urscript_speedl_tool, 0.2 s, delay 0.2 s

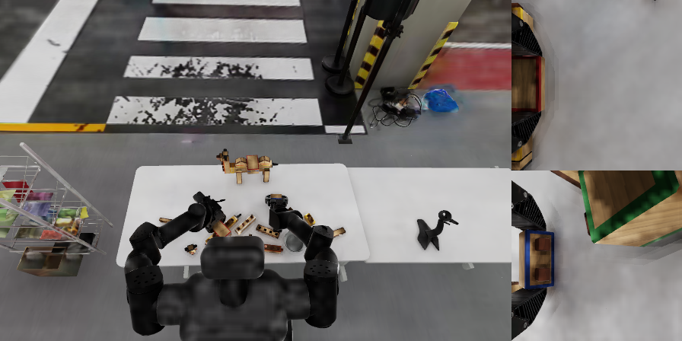R 141 1412 707, 2 71 71, -100 0 3, 65. L -184 1389 524, 0 100 0, 71 0 71, 63. Camera 1429, 1 85 53, 100 -2 0

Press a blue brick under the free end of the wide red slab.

speedl(in_tool([-0.025, 0.002, -0.026, 0.00, 0.00, 0.00]), a=5) # right
rq_move(127) # right
speedl(in_tool([-0.001, -0.001, -0.030, 0.00, 0.00, 0.00]), a=5) # left
rq_move(128) # left
